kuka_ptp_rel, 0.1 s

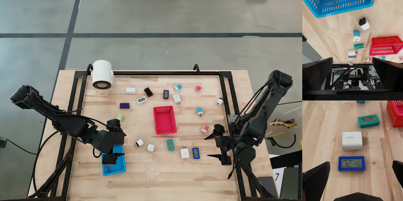R joints 58 48 20 -29 38 44, -114 -267 104, -4 75 -66, 100 5 0, 74. L joints -28 78 61 -40 -16 -22, -121 138 191, 0 -60 -80, 100 -2 1, 79. Camera -305 14 1041, 43 0 -90, 0 -100 0

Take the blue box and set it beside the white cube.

END
